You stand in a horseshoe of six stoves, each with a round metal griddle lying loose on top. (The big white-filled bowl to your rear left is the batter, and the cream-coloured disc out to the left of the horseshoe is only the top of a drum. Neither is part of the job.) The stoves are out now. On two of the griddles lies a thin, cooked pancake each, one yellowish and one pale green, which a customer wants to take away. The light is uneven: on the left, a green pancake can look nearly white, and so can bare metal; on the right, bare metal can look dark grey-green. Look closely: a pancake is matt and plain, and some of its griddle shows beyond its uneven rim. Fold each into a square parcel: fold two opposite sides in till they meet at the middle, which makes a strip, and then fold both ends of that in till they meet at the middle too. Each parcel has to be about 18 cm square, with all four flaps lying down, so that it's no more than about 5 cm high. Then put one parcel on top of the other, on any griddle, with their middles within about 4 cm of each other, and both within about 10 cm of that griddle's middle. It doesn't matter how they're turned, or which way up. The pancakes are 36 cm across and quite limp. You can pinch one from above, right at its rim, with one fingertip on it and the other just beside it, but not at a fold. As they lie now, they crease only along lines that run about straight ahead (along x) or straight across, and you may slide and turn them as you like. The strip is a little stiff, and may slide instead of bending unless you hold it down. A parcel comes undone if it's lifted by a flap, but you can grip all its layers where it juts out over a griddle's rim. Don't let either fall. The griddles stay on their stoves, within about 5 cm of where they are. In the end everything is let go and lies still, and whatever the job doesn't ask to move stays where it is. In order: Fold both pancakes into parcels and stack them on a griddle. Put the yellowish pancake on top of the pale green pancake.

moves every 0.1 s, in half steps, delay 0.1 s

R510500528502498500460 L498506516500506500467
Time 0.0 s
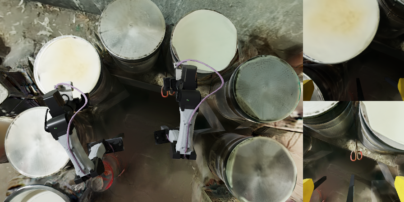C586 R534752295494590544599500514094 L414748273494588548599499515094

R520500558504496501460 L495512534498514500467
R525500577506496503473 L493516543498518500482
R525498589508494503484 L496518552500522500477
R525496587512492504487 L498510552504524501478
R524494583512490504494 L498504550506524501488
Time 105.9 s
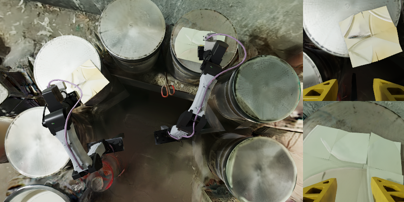C586 R571770340505575566600491502039 L409748273484591539592499540039

R463494440471516516500
R487516452477512507500
R497512465484508502500
R500504476490506498500
R499500482494504497500
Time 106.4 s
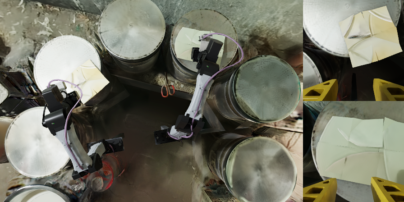C586 R564767334502583556600501497039 L409748273484591539592499540039

R500496488
R499494492
R499492494
R499494496
hold
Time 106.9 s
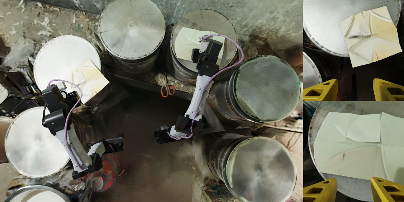C586 R565767332504584554600499494039 L409748273484591539592499540039

hold
R498506502
R498506502
R498504502
hold
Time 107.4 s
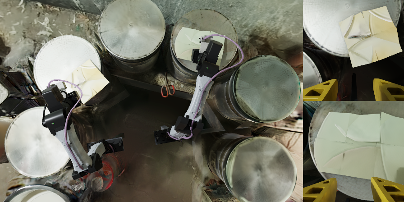C586 R564767331504584554600499494039 L409748273484591539592499540039

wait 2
R477518517502496500500
R457534530504496501500
R443544540506496501500
R442540548510498500500
R449534553512500500500
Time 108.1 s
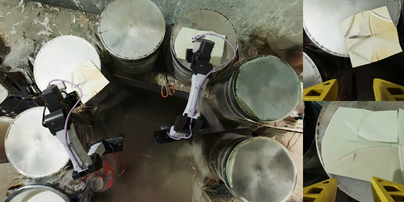C586 R556773334501585553600500499039 L409748273484591539592499540039

R453534556514500498500
R453542558512500500500
R450552559510500500500
R452558560508502499500
R459568556508502499500
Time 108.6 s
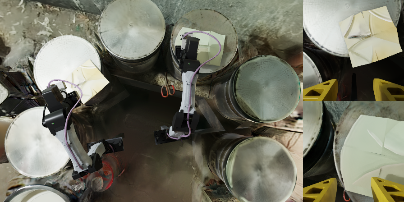C586 R543780342498581558600500503039 L409748273484591539592499540039

R468572554508504499500
R476572551506504499500
R487552543506504499500
R497548534506504499500
R504546525504504499500
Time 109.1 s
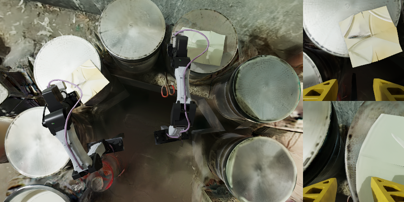C586 R536792348498580560600500504039 L409748273484591539592499540039

R507550521
R507550519
R506546515
R506538513
R506536511
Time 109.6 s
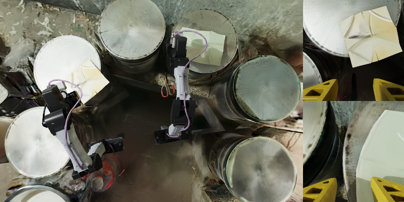C586 R536797350498579561600499504039 L409748273484591539592499540039

R506538511
R507540509
R507542509
R507534507498502500460
R507528507498502500460
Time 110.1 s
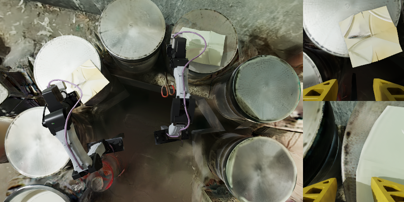C586 R536800350498578562600499504029 L409748273484591539592499540039

R505524507498502500481
R505526505498502500492
R505526505498502500492
R506524503496502499492
R504522501
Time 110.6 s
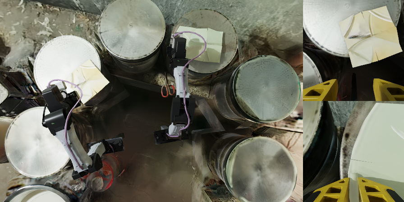C586 R536801351499578563600499503009 L409748273484591539592499540039

R500522498
R500520498
R501520496
R503520496
R501520496494500501492
R501520496494500501492
R501520494494500501492
R501520494494500501492
R499518494494500501492
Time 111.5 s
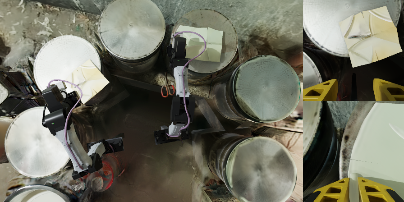C586 R536801352499577564600499503009 L409748273484591539592499540039

R499518494494500501492
R501518494494500501492
R501518494494500501492
R501504494496500516492
R501492492495498532492
R501478492497498546492
R501466492498496554492
R499454492499496557492
R497442491501496557492
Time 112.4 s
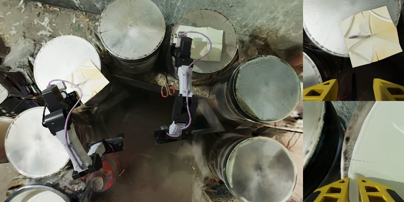C586 R537800352485576563599516503009 L409748273484591539592499540039

R495430493505496557492
R492418497509496558492
R496408499513494559492
R500402500515494559492
R502396500519494560492
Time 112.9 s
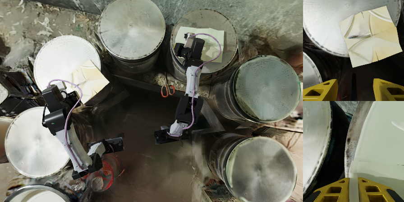C586 R540796350460567563586551500009 L409748273484591539592499540039

R504394501522494558492
R506394501523494558492
R509400497523492558492
R513410494523492558492
R515418492523492558492
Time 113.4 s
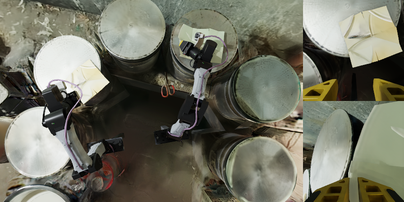C586 R545786350442546568564577502009 L409748273484591539592499540039

R518422491524492556492
R520418491526492555492
R522416489529490551492
R522416489528490543492
R518416489527490534492
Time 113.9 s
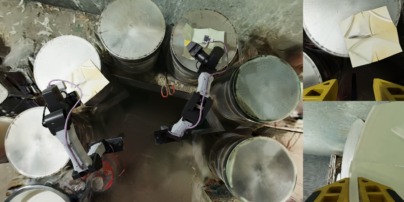C586 R550783350433521571535594505009 L409748273484591539592499540039

R508420489525492520492
R504422488524492514492
R506428487523494512492
R512436486520496513492
R517444484518496513492
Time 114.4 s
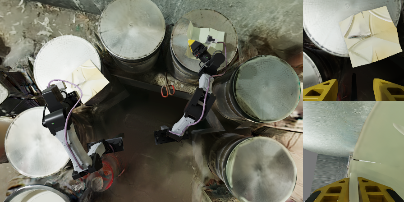C586 R553778349429502571514598511009 L409748273484591539592499540039

R515444484518496513492
R508442485519496509492
R502442486518498501492
R500442488517498496492
R500444490517500493492
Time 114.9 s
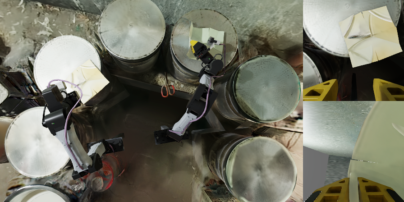C586 R556778348429493570504599513009 L409748273484591539592499540039

R499448492515500492492
R501452492515500492492
R501456494513500492492
R501458494511500494492
R499462496509500493492
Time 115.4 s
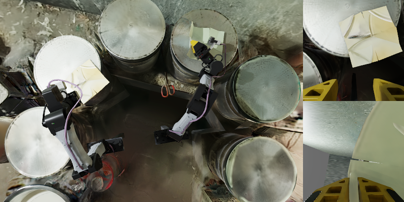C586 R556775348429492570504599516009 L409748273484591539592499540039

R498470498509500495492
R500486500
hold
R500510502
R500510502
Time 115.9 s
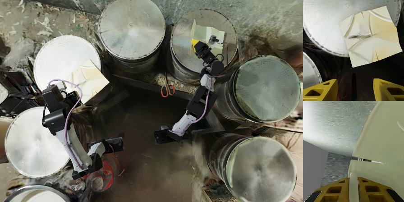C586 R556770347428490569507597521009 L409748273484591539592499540039

R502510502
R500510502
R500508502
R500508502
R500508502
R500508502
R500508502
R525510498496510487492
R548510493494518475492
R554510490490524462492
R547504485491524454492
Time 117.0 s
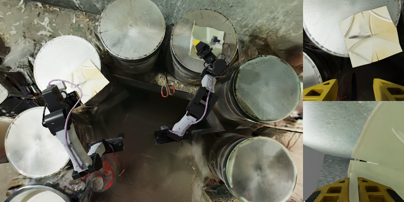C586 R560772348431496572513597518009 L409748273484591539592499540039

R528512488489524450492
R521528493486522447492
R521538493482522447492
R520536491480522446492
R520530489482522445492
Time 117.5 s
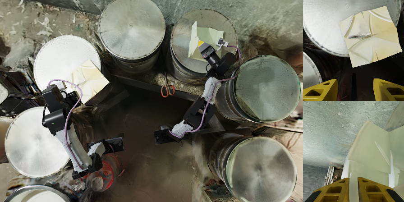C586 R567775347445519582542590507009 L409748273484591539592499540039

R520522487482520445492
R518518489482520445492
R518516489480518444492
R520516489478520446492
R522514489478520446492
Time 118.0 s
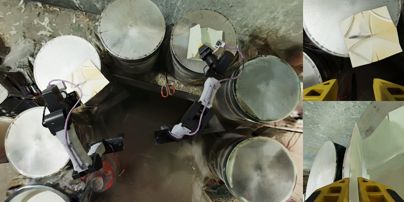C586 R570782345466544583568573489009 L409748273484591539592499540039

R524518488476520448492
R524520486473518449492
R524520486473516453492
R522514487476514458492
R520510487479512462492
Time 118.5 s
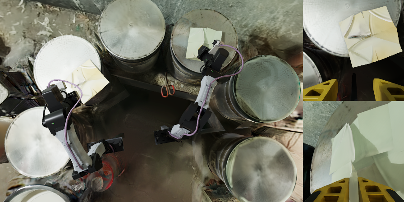C586 R574789345490563577583547471009 L409748273484591539592499540039

R514502490486508474492
R514500490487508478492
R513498494487508480492
R513502494487508480492
R511506494485508479492
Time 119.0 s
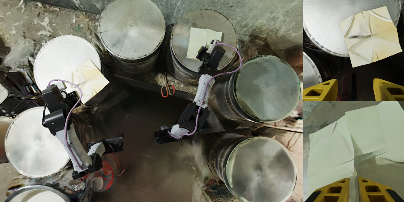C586 R576791344504571571588531464009 L409748273484591539592499540039

R511510494487506482492
R509508495488504486492
R507508495491504491492
R505508497495502495492
R503508496
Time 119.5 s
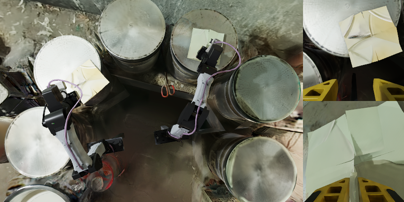C586 R577791343512573567589522460009 L409748273484591539592499540039

R500508498
R500508498
R500508498
R498506498
R498504498
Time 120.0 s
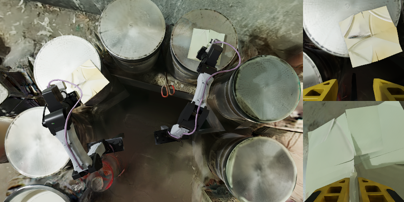C586 R578792343513574566589521460009 L409748273484591539592499540039

hold
hold
hold
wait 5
R500500500500500500532
R500500500500500500532
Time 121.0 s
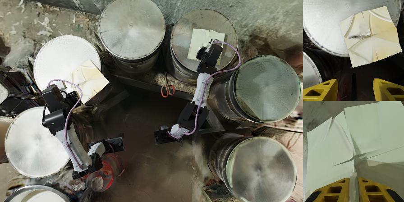C586 R578792343513574566589520459009 L409748273484591539592499540039

R500498500500500500524
R500496502
R499496504
R501496504
R501496504
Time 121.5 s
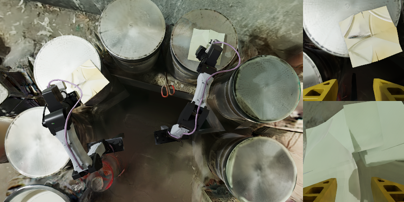C586 R578793342513575565589520459039 L409748273484591539592499540039

R498450500503496496500
R497404495503492490500
R475384490509484483500
R448382480514478476500
R420420478513480484511
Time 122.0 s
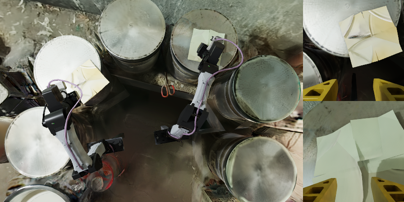C586 R577783344514573567591517463039 L409748273484591539592499540039

R409456488511486494511
R410492496508494503506
R441506499505500505500
R445498502509504507508
R443482505515506508508
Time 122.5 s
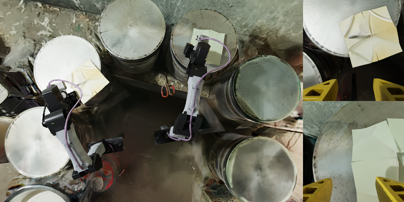C586 R559778343508570570596514474052 L409748273484591539592499540039

R428480507517506511505
R441476505515506510500
R443474503517506511507
R441476501516508513507
R428480497518508515500
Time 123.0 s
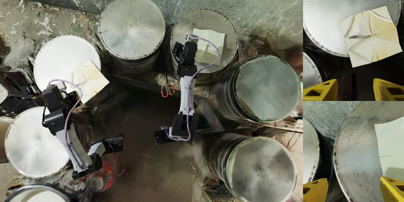C586 R545780345504568573595520476062 L409748273484591539592499540039

R441478499516506513500
R444478495516506513500
R442476495518508515500
R431478491518508517500
R442476493516506515500
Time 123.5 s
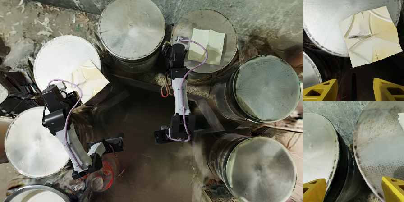C586 R531782344500566575593527477064 L409748273484591539592499540039

R445474490516506517500
R443474487516508517500
R432476482517506519500
R444476485516504517500
R448476482515506519500
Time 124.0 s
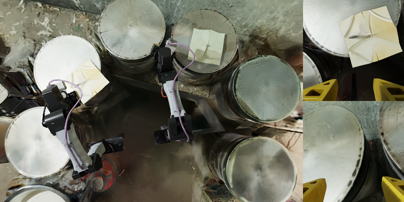C586 R515783342493563577592535480064 L409748273484591539592499540039

R446474482515508521500
R435476474515508522500
R446474480513504518500
R451476476515506521500
R451474474515508522500
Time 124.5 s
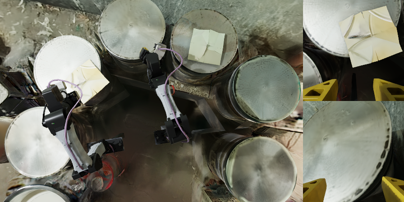C586 R502783338487560579588543482064 L409748273484591539592499540039

R438478466514506524500
R449474474513504520500
R454474471513506522500
R454474467512506524500
R444476457512506528500
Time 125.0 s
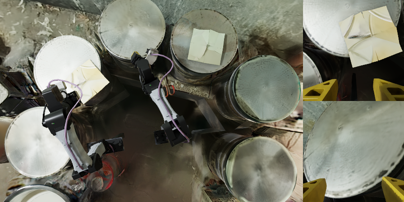C586 R490784332480556580584552484064 L409748273484591539592499540039

R456474467511504524500
R458474467510506526500
R459474463510506528500
R449478450510506530500
R460478459510504526500
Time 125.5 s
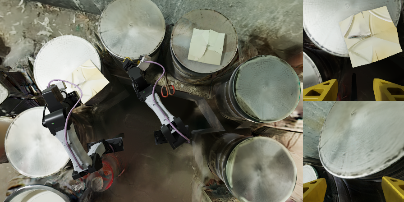C586 R477785324473552581578562487064 L409748273484591539592499540039

R464474460510506528500
R466474458508506529500
R456474445507504533500
R466474456506504527500
R470476455506504529500
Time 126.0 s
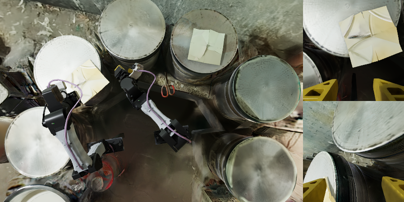C586 R466786313464548580570571490064 L409748273484591539592499540039

R471476451505504531500
R465480438503504535500
R473478451504502529500
R479476454503504533500
R480476448501504535500
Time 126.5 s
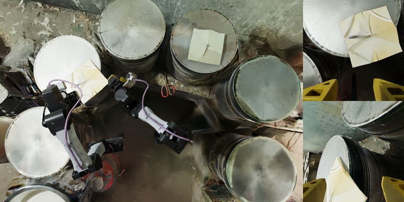C586 R457786302455543578560579491064 L409748273484591539592499540039

R474478433498502538500
R478476448499502530500
R486476449499504532500
R486478443497504536500
R485482427494502538500
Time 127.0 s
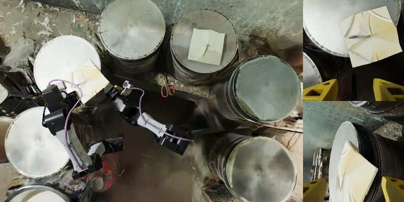C586 R450786290447538576548587490064 L409748273484591539592499540039

R490480446495502532500
R493480450495502534500
R494482445494502538500
R490488430492500539500
R477508440494500542500
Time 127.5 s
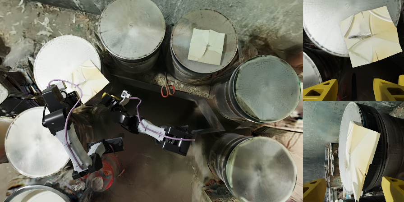C586 R445787276438533571535593488064 L409748273484591539592499540039

R471522467496504542500
R470538487496508538500
R477538505499508530500
R485514516502508529500
R490498523504510525500
